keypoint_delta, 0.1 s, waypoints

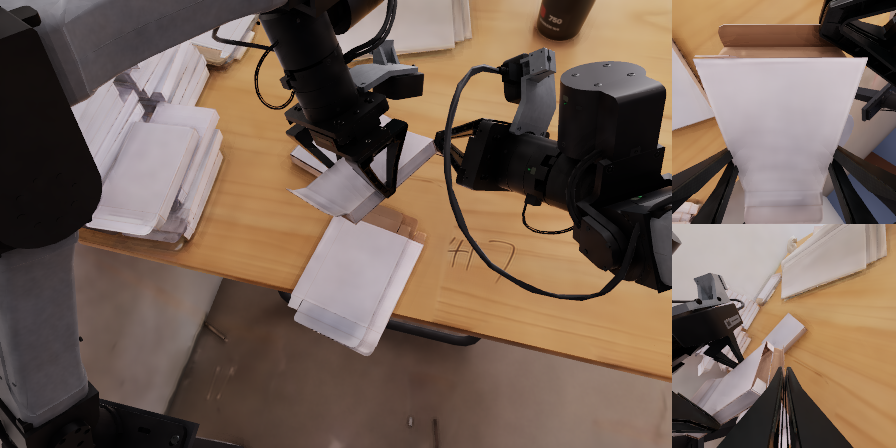R 82 442 333, -61 43 66, 74 60 30, 5. L -17 444 296, 27 90 -34, 62 -43 -66, 87. Camera 558, -9 88 46, 100 10 0

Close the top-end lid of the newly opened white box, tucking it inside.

R502501499502501503495496500 L499499501498503502504499496
